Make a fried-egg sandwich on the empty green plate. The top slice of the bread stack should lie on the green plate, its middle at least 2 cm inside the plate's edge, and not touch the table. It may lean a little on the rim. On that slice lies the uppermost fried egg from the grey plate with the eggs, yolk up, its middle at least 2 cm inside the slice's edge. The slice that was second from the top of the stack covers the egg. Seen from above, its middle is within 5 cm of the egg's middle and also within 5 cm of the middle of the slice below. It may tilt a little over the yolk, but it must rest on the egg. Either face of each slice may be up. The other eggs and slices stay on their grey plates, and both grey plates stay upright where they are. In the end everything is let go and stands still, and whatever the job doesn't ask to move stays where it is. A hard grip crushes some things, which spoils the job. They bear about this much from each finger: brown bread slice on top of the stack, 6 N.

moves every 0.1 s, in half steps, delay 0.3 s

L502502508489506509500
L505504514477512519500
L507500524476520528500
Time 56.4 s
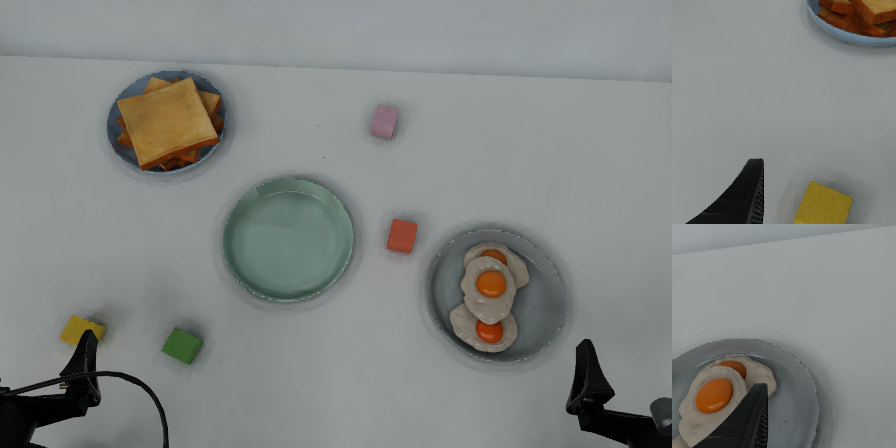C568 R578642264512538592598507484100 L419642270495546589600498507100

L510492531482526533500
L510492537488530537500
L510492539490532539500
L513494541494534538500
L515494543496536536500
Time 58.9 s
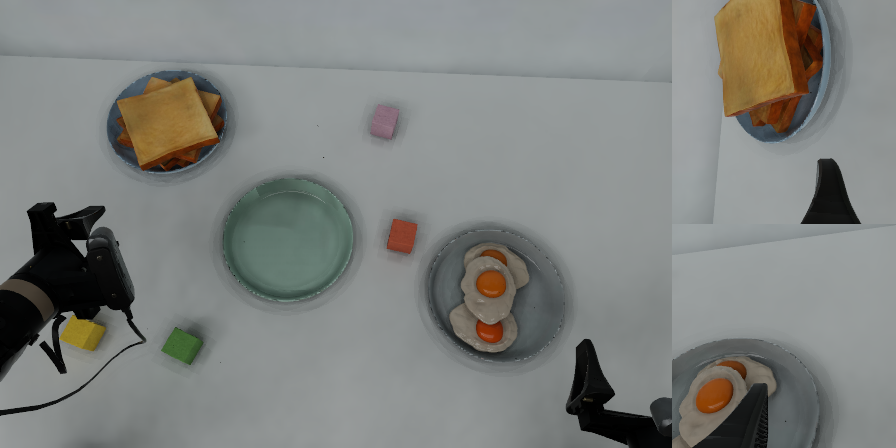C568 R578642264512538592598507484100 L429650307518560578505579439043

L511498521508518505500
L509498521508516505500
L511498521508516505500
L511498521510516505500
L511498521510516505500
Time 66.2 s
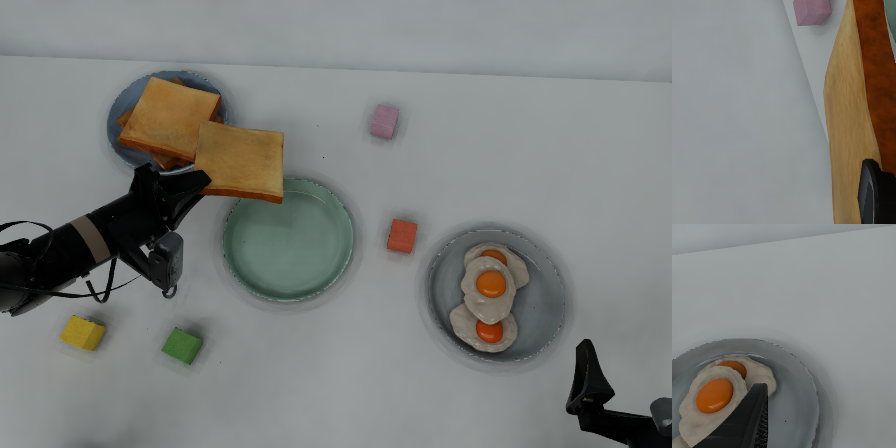C568 R578642264512538592598507484100 L459648318571534562474594479007

L537500454500524496500
L533500456500524496500
L528498464500518496500
L526502466500516496500
L524506468500514496500
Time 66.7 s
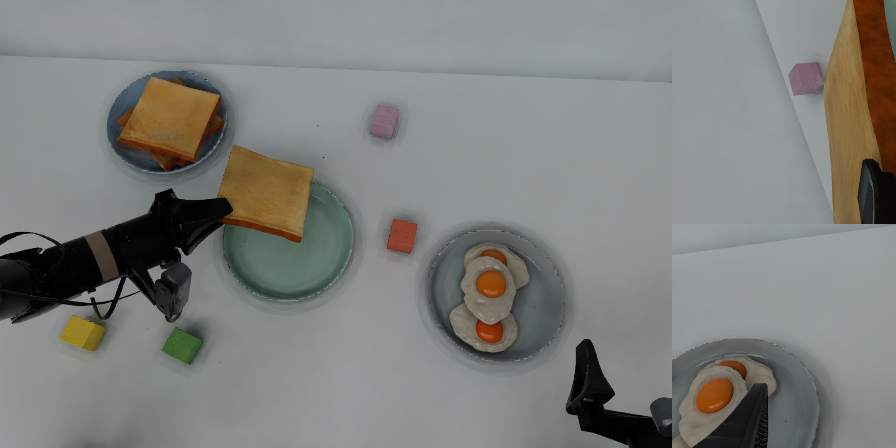C568 R578642264512538592598507484100 L466649308581534548471594483007

L519504477500512496500
L515512483500510496500
L511518489500506496500
L509522491
L508520494
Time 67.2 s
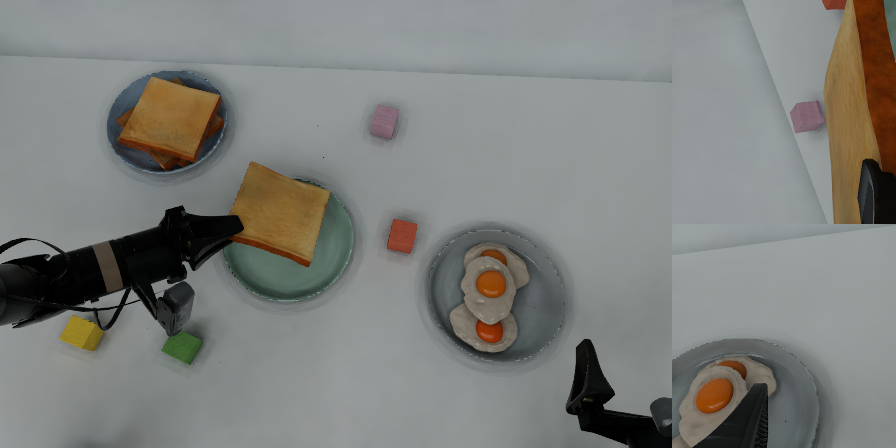C568 R578642264512538592598507484100 L469649304584534542470594484007

L508518496
L506518498
L506516498
L506510498
L506504498
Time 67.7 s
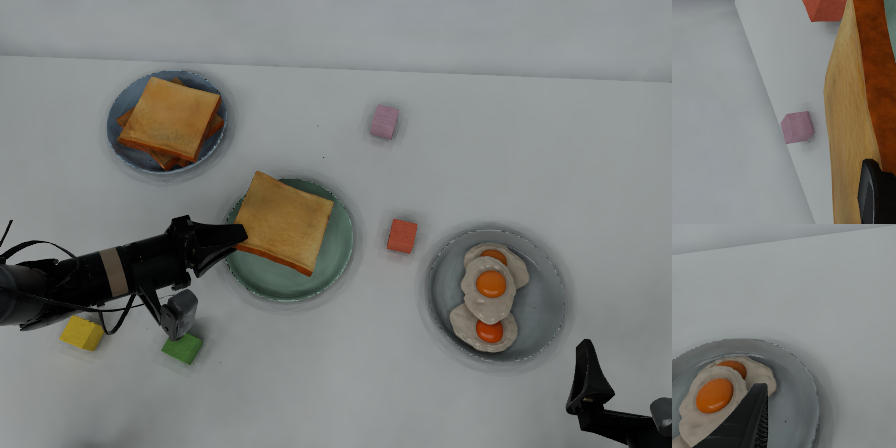C568 R578642264512538592598507484100 L470653302585534540470594485007

L506502498
L506500498
L506500498
hold
hold
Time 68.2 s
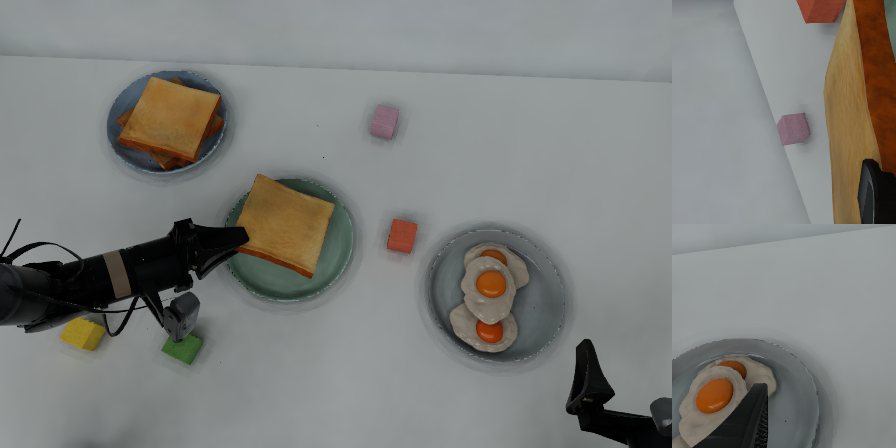C568 R578642264512538592598507484100 L470655302586533540471594485007

hold
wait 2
L500514500498502502500
L500530502498502504500
L496528500495502512524
L492518500493500520524
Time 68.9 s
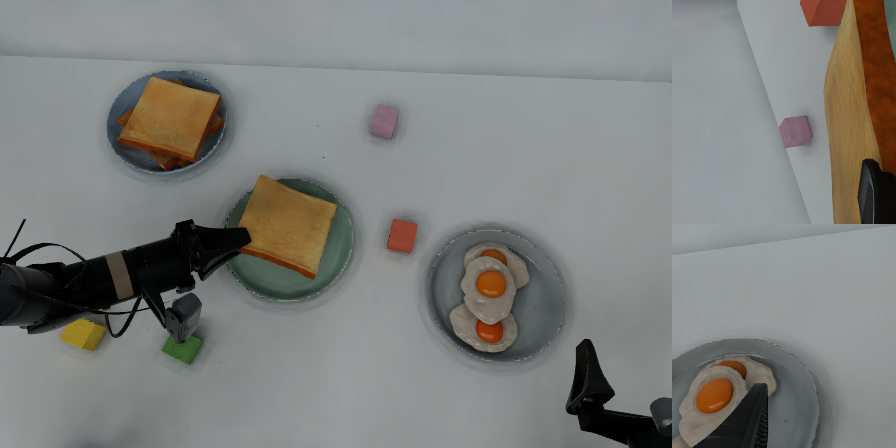C568 R578642264512538592598507484100 L471655302586532540471595485007

L482518499490500527511
L476522497488500531500
L472524496488500531500
L470524494488500533500
L468514494493500522500
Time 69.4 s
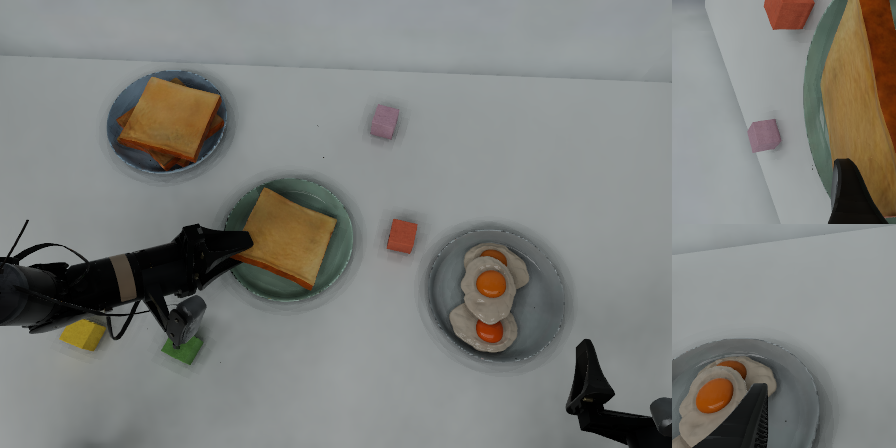C568 R578642264512538592598507484100 L469660300582544537461590478030

L466504494499500514500
L457492491502500508500
L449484485502500506500
L463468486
L482452493
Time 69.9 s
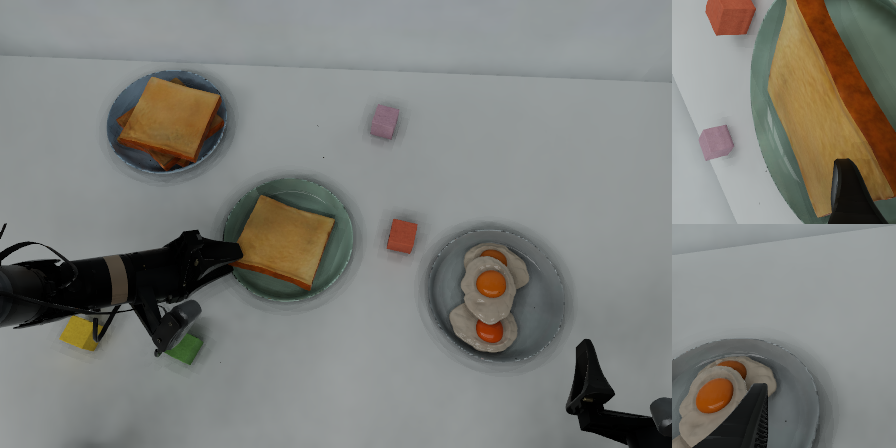C568 R578642264512538592598507484100 L464663298576556533450583475030

L522454495492492504500
L552460495486484507500
L550472499489482509500
L552484503485476509500
L560492504482472507500
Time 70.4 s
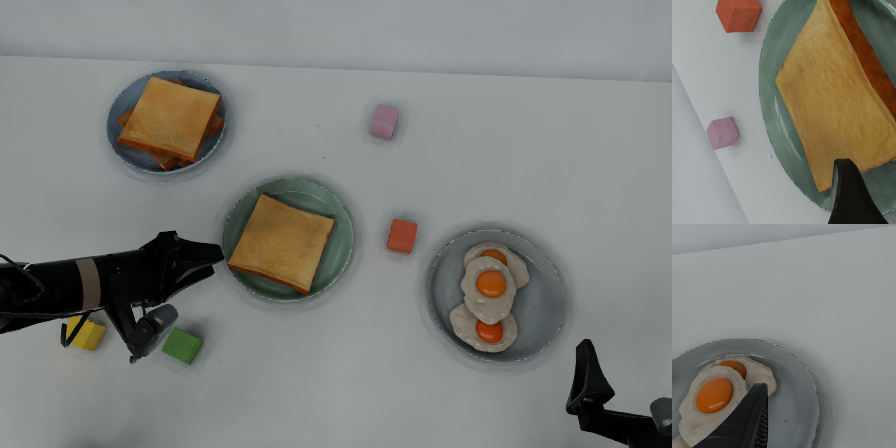C568 R578642264512538592598507484100 L464655294575558532449581472030

L564494506482470507500
L567490510482466505500
L571488512482462503500
L555488513486466501500
L555486513484462499500
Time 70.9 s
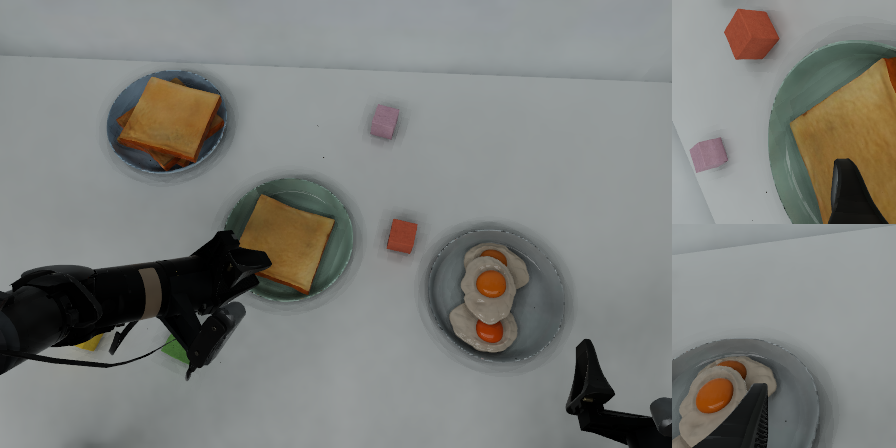C568 R578642264512538592598507484100 L479655292567567533450573454030

L563490510482458497500
L569492510478454497500
L569494508476452497500
L565494508476450495500
L561492506478450495500
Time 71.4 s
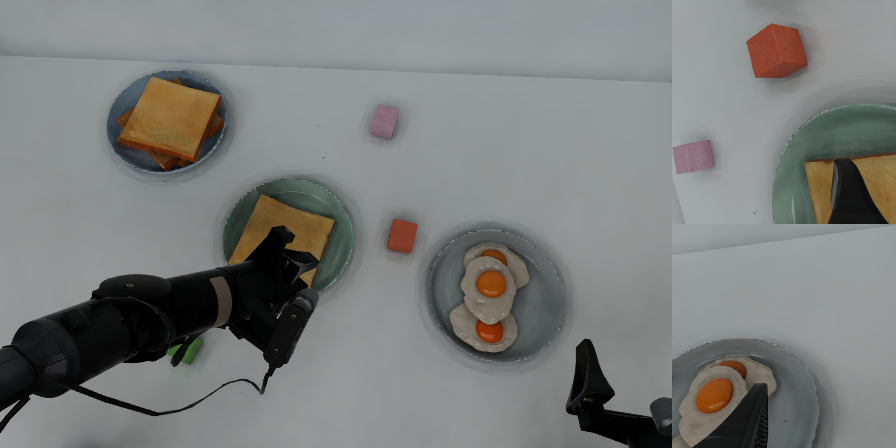C568 R578642264512538592598507484100 L492654291560570538461567437030

L557494507478450495500
L555494507478450495500
L553492507480452495500
L550492505480452493500
L548492503480452493500
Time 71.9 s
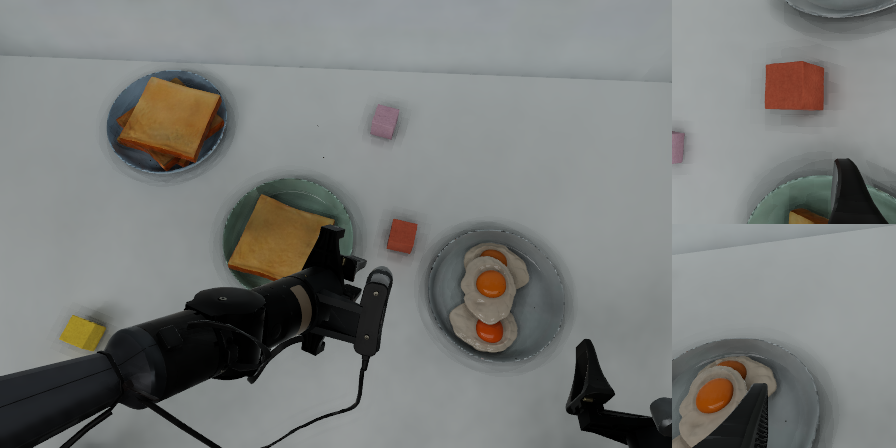C568 R578642264512538592598507484100 L508654290549576543488554417030

L548492503480452493500
L546492503480452493500
L546490501479452491500
L544490501479452491540
L542490499479452491540
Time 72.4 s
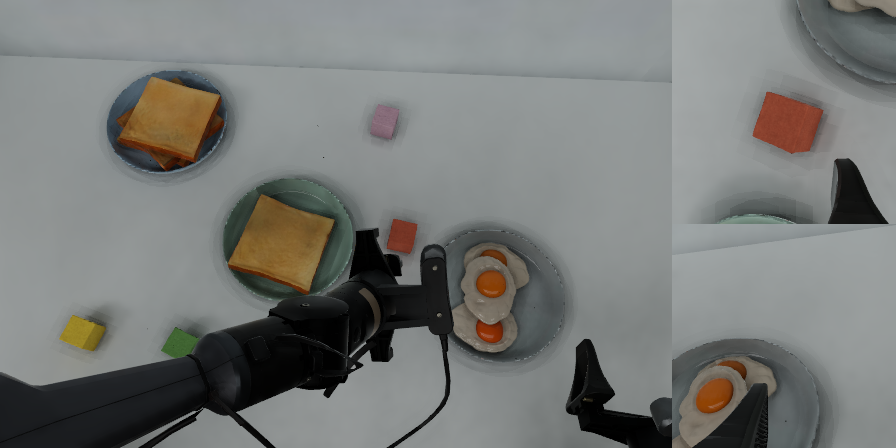C568 R578642264512538592598507484100 L519654289540580545514543411030

L542490499479452491540
L542490499477454491527
L540490500477454489514
L540490498477454489500
L540490498477454489500
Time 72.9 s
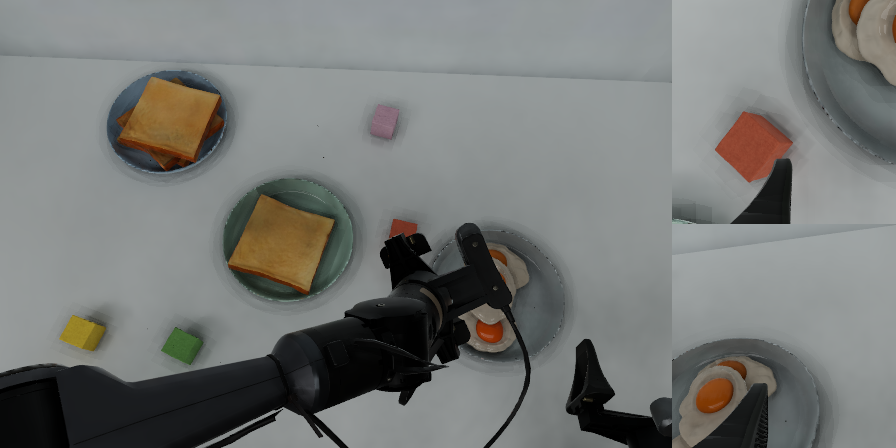C568 R578642264512538592598507484100 L531654288531585543547526416089

L540490498477456489500
L540490496477456489500
L540488496475458489500
L536488496477460489500
L530488496479466491500
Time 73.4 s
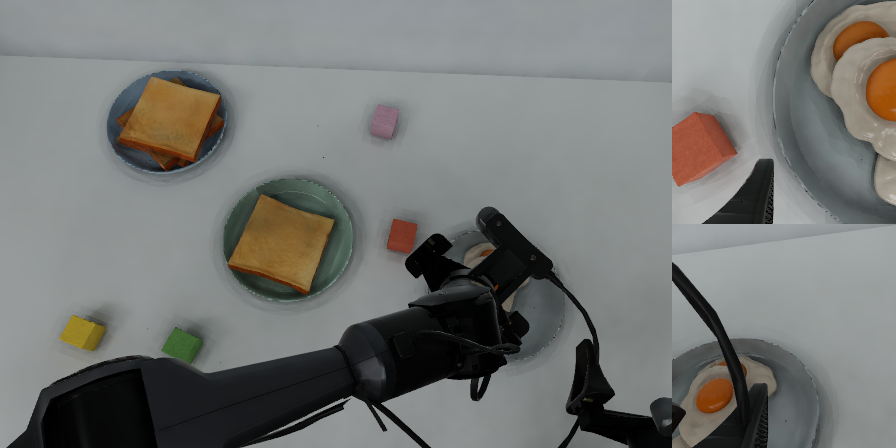C568 R578642264512538592598507484100 L541655287526589538572508431092

L524488497481470491500
L512488497490480497500
L508488500492484496500
L508488502492486496500
L512488499492484495500
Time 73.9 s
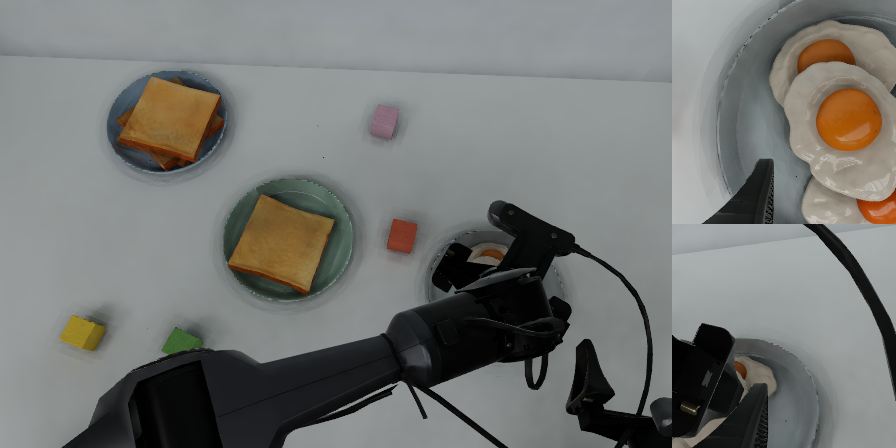C568 R578642264512538592598507484100 L549655286525592531585495448092

L512486499490484495500
L510486501490484495500
L506486502492486496500
L500486504496490498500
L494488506498494500500
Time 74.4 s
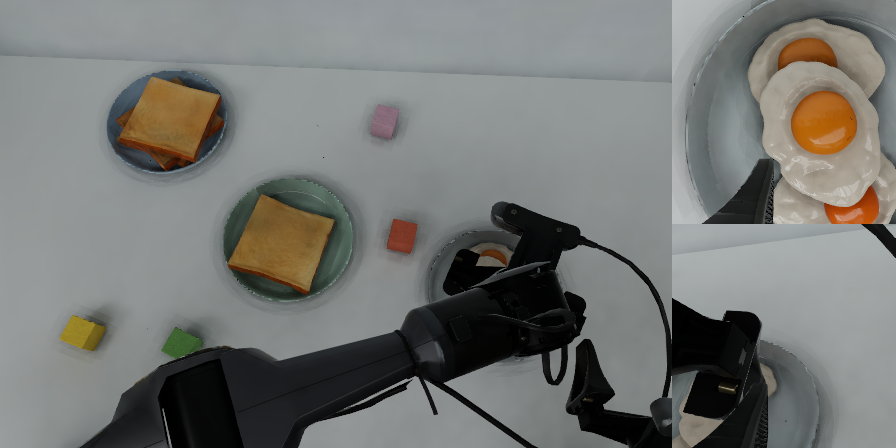C568 R578642264512538592598507484100 L553655285526593528589489456092

L493488508
L493486508
L493486508
L495488508
L496492504
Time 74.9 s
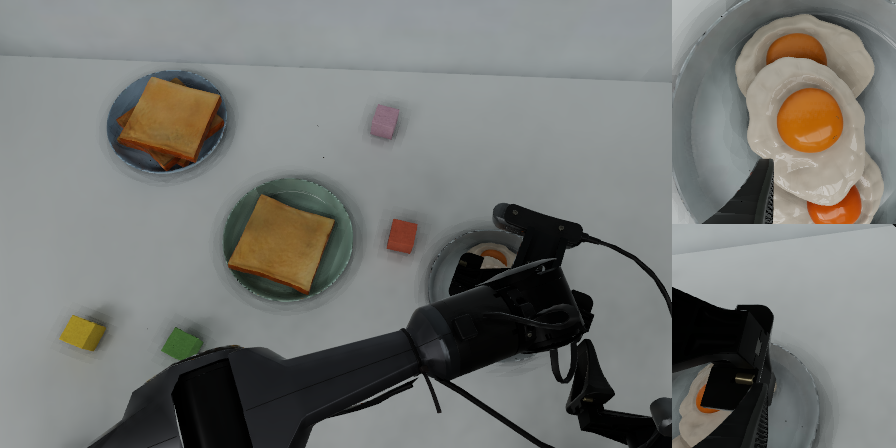C568 R578642264512538592598507484100 L553655285526593526590487459092

L498494502
hold
hold
hold
L497524512498496504500
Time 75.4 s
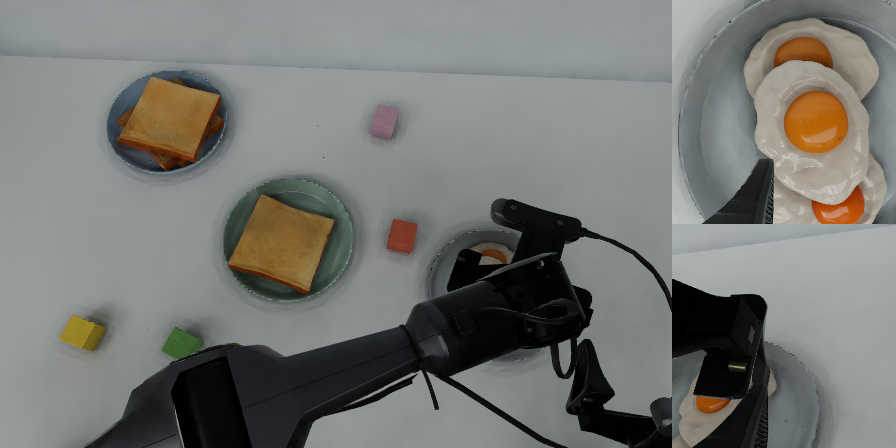C568 R578642264512538592598507484100 L553654286525593526591487460092

L493550524497492510500
L492570529497492512500
L490580527497492512500
L493570518497496510500
L499554514498498506500
L502542508
L502538504
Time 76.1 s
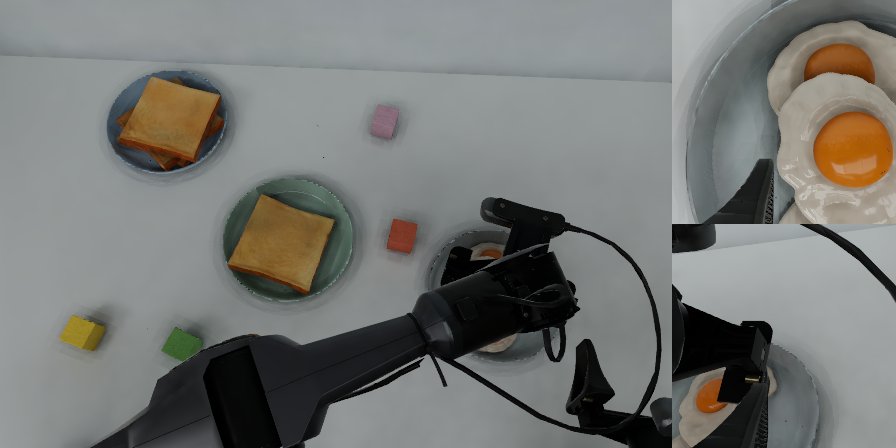C568 R578642264512538592598507484100 L552664290519595525593491464092

L504528504
L504518504
L502514502500500502495
L502510502500500502495
L502508502500500502495
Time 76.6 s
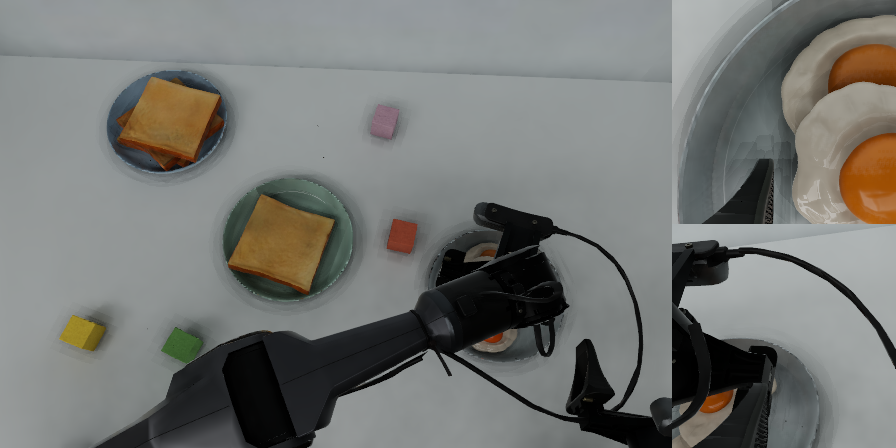C568 R578642264512538592598507484100 L551671291516596525594493465092

L498508500500500502495
L498506500500502502495
L498504500500502500495
L498504500500502500495
L500502500502500500495
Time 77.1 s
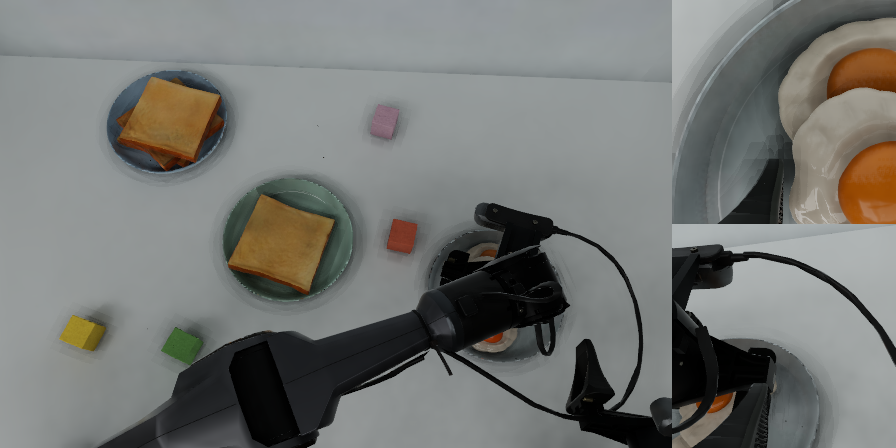C568 R578642264512538592598507484100 L552671291516595525594493466084

L504494502502500498495
L506492502502500498495
L506492502502500498495
L504494500502500498495
L502498500500500500495
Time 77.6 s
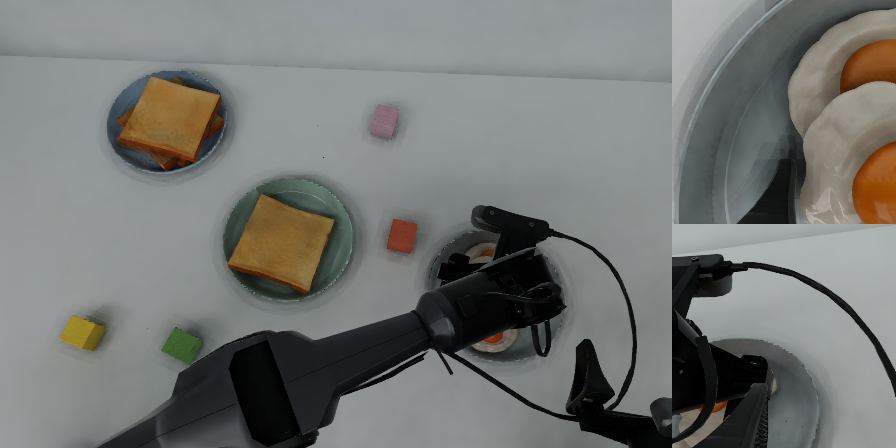C568 R578642264512538592598507484100 L551673291515596524594494466074

L502500498500500500495
L502498498500500500495
L498480498500500498508
L500456498502500496500
L500438498504500492500
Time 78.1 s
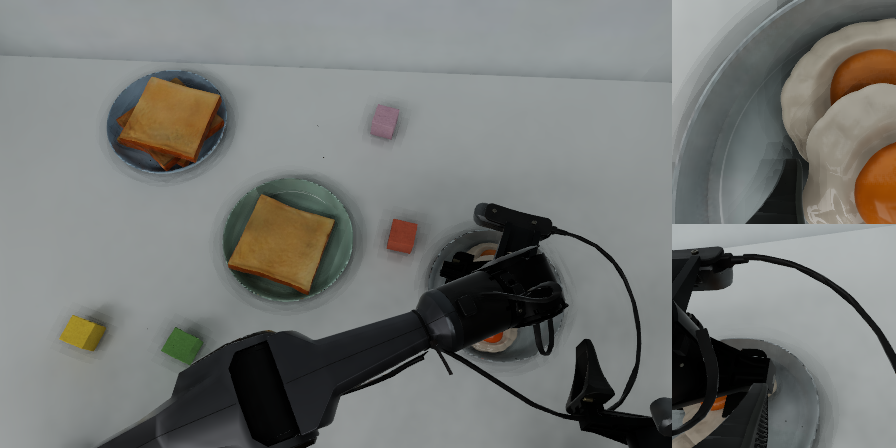C568 R578642264512538592598507484100 L552672292516595525594493465071

L500428498503500490500
L498450498502500494500
L502474498
L500494498
hold
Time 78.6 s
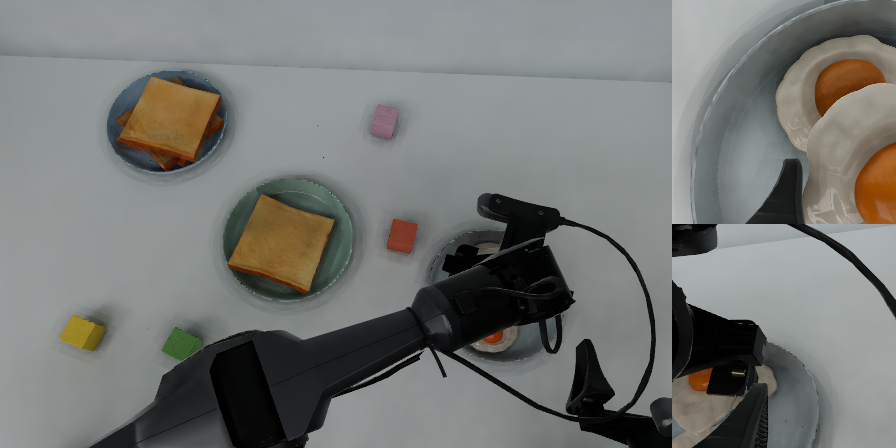C568 R578642264512538592598507484100 L552663292520594527593490465071

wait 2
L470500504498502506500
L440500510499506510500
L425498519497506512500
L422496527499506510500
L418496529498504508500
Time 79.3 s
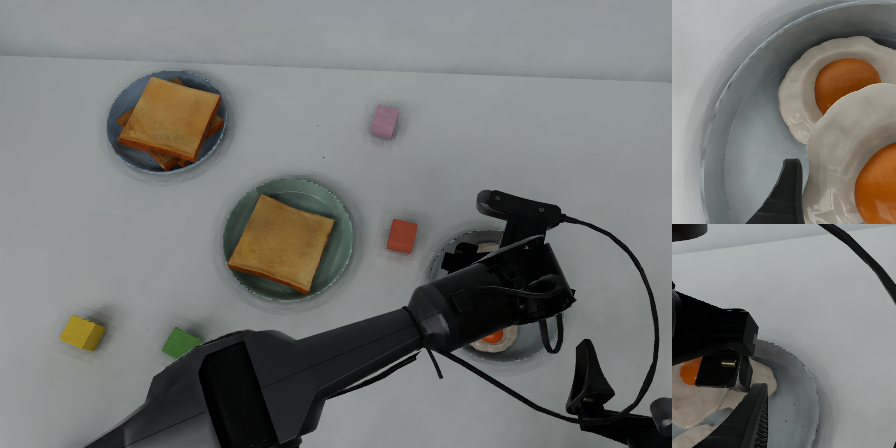C568 R578642264512538592598507484100 L548661291518595526593492464071

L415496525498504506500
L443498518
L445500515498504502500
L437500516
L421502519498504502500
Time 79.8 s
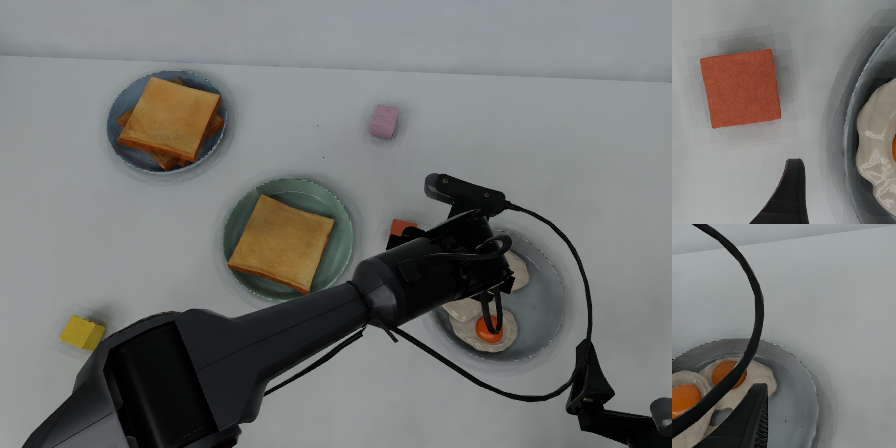C568 R578642264512538592598507484100 L531660296511596524593499462069

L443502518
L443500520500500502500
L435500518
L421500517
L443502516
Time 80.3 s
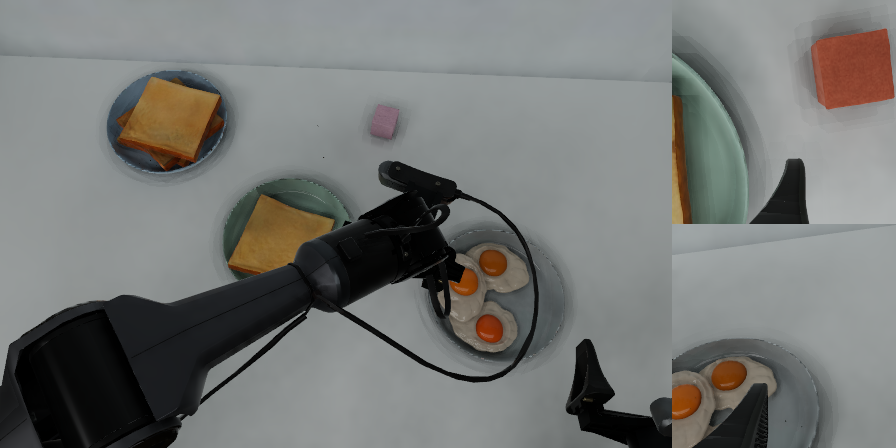C568 R578642264512538592598507484100 L518660299509597523592500461069

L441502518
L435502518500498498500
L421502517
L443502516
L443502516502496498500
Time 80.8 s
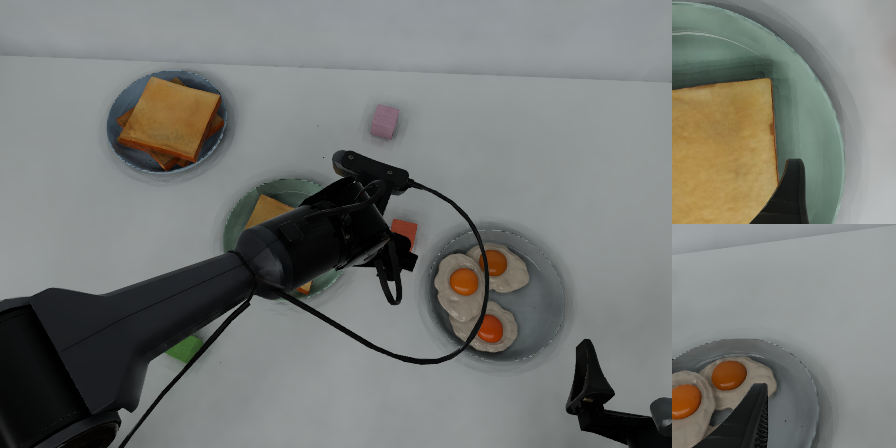C568 R578642264512538592598507484100 L504659302509597523592501460069

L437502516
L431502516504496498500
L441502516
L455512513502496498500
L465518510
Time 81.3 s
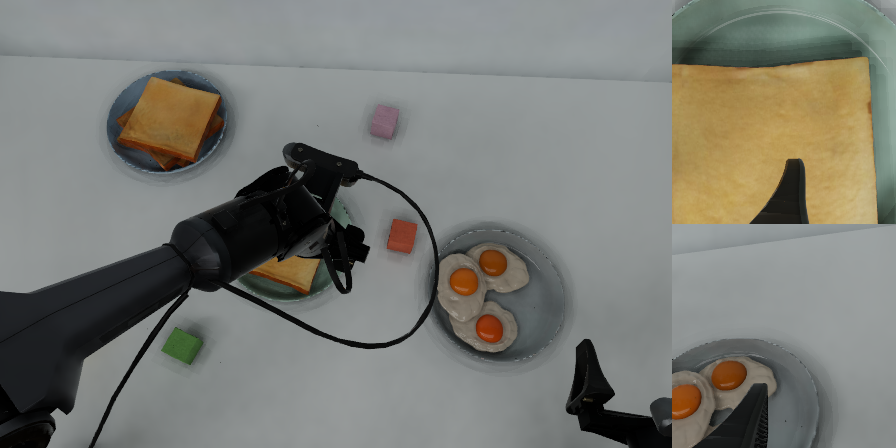C568 R578642264512538592598507484100 L490659305508597524593501462069

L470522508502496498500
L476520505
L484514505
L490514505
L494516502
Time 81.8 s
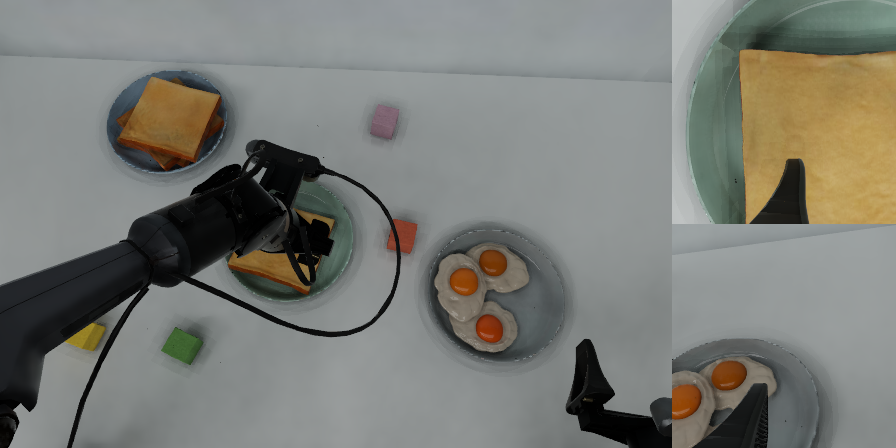C568 R578642264512538592598507484100 L482662307508596526594501465069

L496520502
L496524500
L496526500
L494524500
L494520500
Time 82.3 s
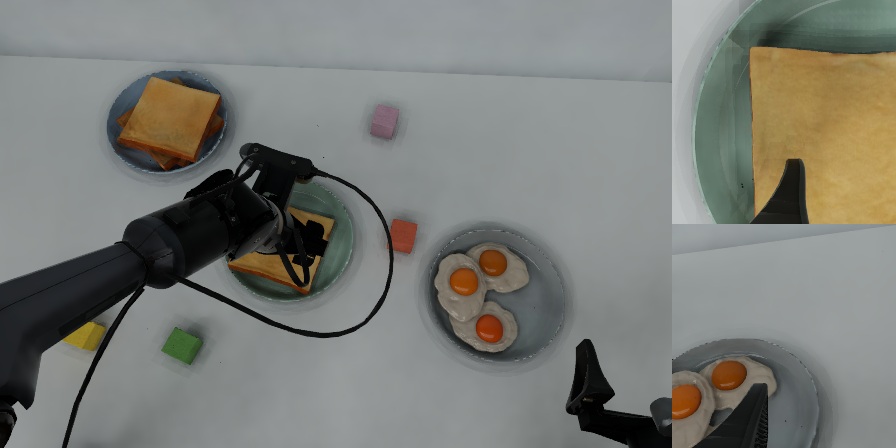C568 R578642264512538592598507484100 L482663307510596527594500465069

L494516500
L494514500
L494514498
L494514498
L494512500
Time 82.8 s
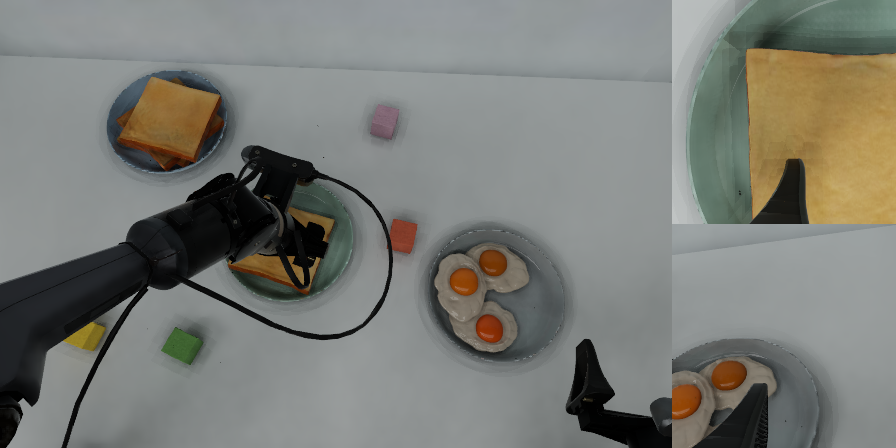C568 R578642264512538592598507484100 L482664307510596527593500464069

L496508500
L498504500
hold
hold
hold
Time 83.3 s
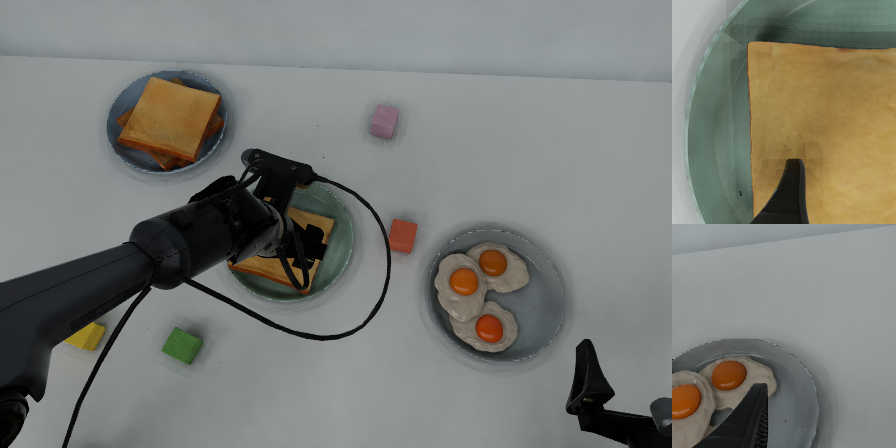C568 R578642264512538592598507484100 L481666307509596526594501465069

R494504504486498503500 L500488500500500500490
R487508509470494508500 L500476500
R479506513461492510500 L500458500
R477504517459490511500 L500440500
R475508518460492508489 L476432499506492498500
R475510518464492508488 L452434495508486496500
R479510515470494506494 L441446492506484498500
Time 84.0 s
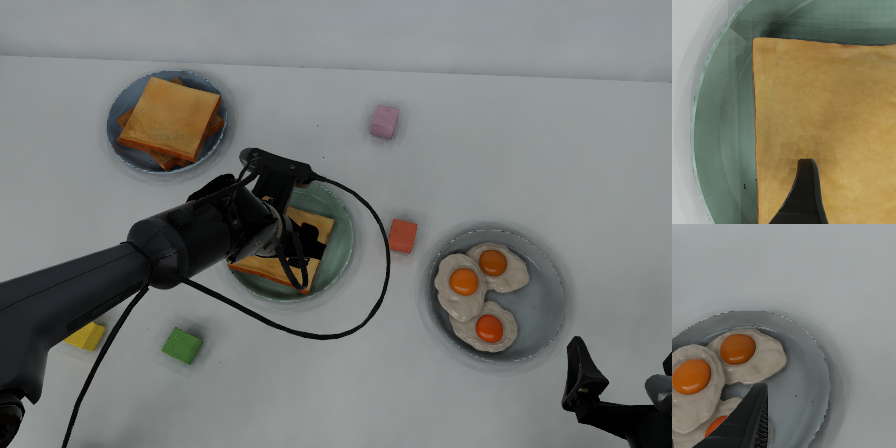C568 R575643265507554584599509486100 L481664307508596526594501465059

R479508515472496504500 L429460488506480500500
R479508517472496504500 L421468487506476500500
R479508517472498504500 L413470487508474500500
R487506513480498501500 L437476492508480498500
R481508513480498501500 L439474494510482497500
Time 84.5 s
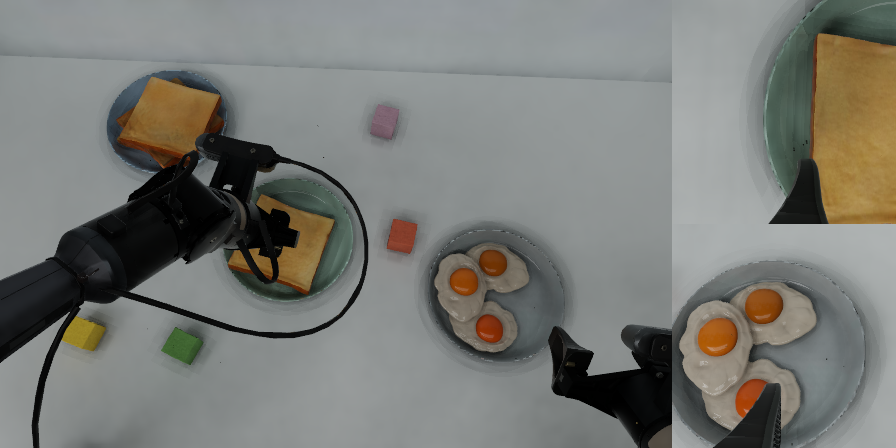C568 R569645269498574567599513489089 L469653306507595532597501476059

R477510517476498501500 L436470494512480495500
R473512522472500502500 L425466493512478495500
R481508517480500499500 L442474496510482497500
R479510517480500499500 L442474496510482497500
R473512520476502497500 L436472494510480497500
